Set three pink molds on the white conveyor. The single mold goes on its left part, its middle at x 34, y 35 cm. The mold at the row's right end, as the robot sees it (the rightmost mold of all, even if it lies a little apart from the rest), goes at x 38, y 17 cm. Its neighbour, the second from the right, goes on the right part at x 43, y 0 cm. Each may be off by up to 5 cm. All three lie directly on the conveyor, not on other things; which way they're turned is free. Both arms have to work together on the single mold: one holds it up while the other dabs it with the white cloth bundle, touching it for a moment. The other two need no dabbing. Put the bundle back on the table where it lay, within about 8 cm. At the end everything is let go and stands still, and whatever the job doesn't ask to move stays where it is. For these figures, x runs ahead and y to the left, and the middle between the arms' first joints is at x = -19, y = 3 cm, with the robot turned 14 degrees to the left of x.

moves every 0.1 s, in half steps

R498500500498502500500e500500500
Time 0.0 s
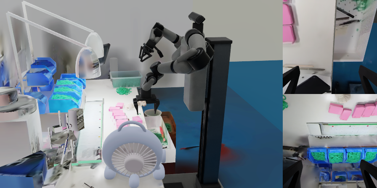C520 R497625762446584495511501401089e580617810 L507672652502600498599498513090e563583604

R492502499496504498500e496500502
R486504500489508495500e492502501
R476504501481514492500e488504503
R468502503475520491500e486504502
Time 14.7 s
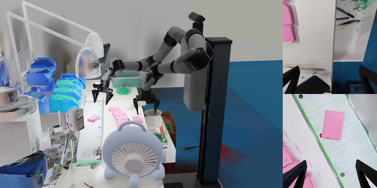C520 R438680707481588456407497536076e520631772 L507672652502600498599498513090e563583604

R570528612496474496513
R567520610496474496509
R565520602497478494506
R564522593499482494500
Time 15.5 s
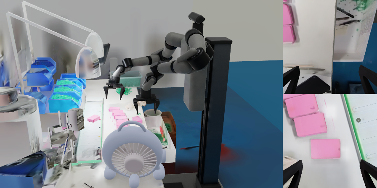C520 R455685741491586450401498514089e540627799 L507672652502600498599498513090e563583604

R513502493
R511502493
R511502493
R511502495
R508502497
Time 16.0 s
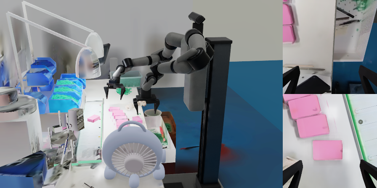C520 R455685740492586450401499513089e540627799 L507672652502600498599498513090e563583604

R506502497
R504502498
hold
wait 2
R501516492
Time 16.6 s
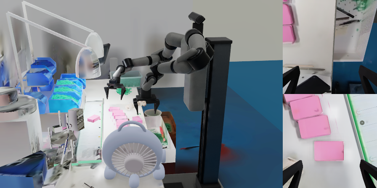C520 R456686740493586449401500513089e540627799 L507672652502600498599498513090e563583604

R502530484
R502552480502502500496
R499560474
R496554481
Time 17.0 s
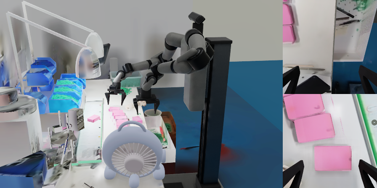C520 R457695736495586450401502513085e540631796 L507672652502600498599498513090e563583604

R495542489
R492526497
R494522497
R496514498500502502466
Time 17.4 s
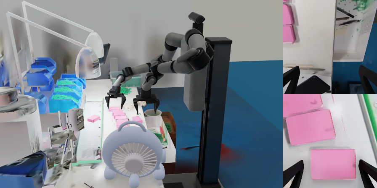C520 R457700735494586450401501513078e540634794 L507672652502600498599498513090e563583604

R498506498500502502467
R496502498502500502482
R496504500502500502486
R498502498500500502487
R498502500502500502487
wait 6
R498482500500500502506
